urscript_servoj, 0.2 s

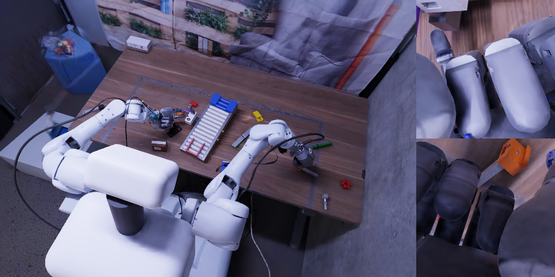R joints -33 17 20 -92 -137 -51 76, 505 -426 84, 3 11 -99, 14 98 11, 52, tips -55 -133 241, -52 -198 242, -19 -135 144, 4 -133 146, 21 -137 140. L joints 42 52 25 -104 -114 42 46, 554 155 96, 36 -93 -12, -5 11 -99, 23, tips -79 149 215, -79 181 216, -35 142 114, -14 142 110, 7 145 107. Camera -170 -242 1221, 48 18 -86, 34 -94 0
servoj([-0.5824, 0.2978, 0.3420, -1.6132, -2.3903, -0.8951, 1.3316]) # right
rq_move(115) # right
set_thumb([-0.055, -0.133, 0.241]) # right
set_index([-0.052, -0.198, 0.242]) # right
set_middle([-0.019, -0.135, 0.144]) # right
set_ring([0.004, -0.133, 0.146]) # right
set_little([0.021, -0.137, 0.140]) # right
servoj([0.7255, 0.9021, 0.4391, -1.8066, -1.9847, 0.7361, 0.8113]) # left
rq_move(193) # left
set_thumb([-0.079, 0.149, 0.215]) # left
set_index([-0.079, 0.181, 0.216]) # left
set_middle([-0.035, 0.142, 0.114]) # left
set_ring([-0.014, 0.142, 0.110]) # left
set_little([0.007, 0.145, 0.107]) # left

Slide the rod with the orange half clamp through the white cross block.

servoj([-0.5775, 0.2997, 0.3773, -1.6096, -2.3579, -0.8735, 1.2984]) # right
rq_move(118) # right
rq_move(185) # left
set_thumb([-0.079, 0.150, 0.215]) # left
set_index([-0.078, 0.181, 0.216]) # left
